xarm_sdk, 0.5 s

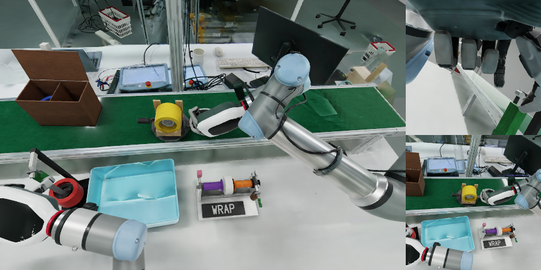R 629 20 258, 68 54 -50, -62 79 0, 20, tips 27 96 186, 29 132 191, 32 113 125, 3 132 142, -23 143 118. L 335 467 268, 78 38 -50, -41 91 4, 41, tips -21 89 196, -24 144 201, -19 114 125, -3 124 104, 16 127 84. Camera 154 25 818, 56 -4 -83, 1 -100 6
right.set_servo_cartesian([629.3, 20.3, 258.0, 179.8, 60.0, -141.9])
right.set_gripper_position(174)
right.move_thumb(27.0, 95.9, 186.3)
right.move_index(29.3, 131.9, 191.1)
right.move_middle(32.4, 113.4, 124.6)
right.move_ring(2.7, 131.5, 142.4)
right.move_little(-22.7, 143.0, 118.4)
left.set_servo_cartesian([334.9, 466.6, 267.7, 175.5, 60.1, -159.4])
left.set_gripper_position(357)
left.move_thumb(-20.8, 89.5, 196.1)
left.move_index(-24.0, 144.2, 201.3)
left.move_middle(-18.6, 114.2, 124.5)
left.move_ring(-2.7, 123.7, 104.2)
left.move_little(16.3, 127.3, 83.8)

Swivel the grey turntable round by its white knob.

right.set_servo_cartesian([593.5, 32.2, 257.0, 179.9, 60.0, -141.7])
right.set_gripper_position(83)
right.move_index(29.2, 131.6, 190.9)
right.move_middle(32.4, 113.4, 124.7)
left.set_servo_cartesian([335.0, 466.7, 267.9, 175.4, 60.1, -159.6])
left.set_gripper_position(414)
left.move_thumb(-20.6, 90.2, 195.8)
left.move_index(-23.8, 143.7, 201.0)
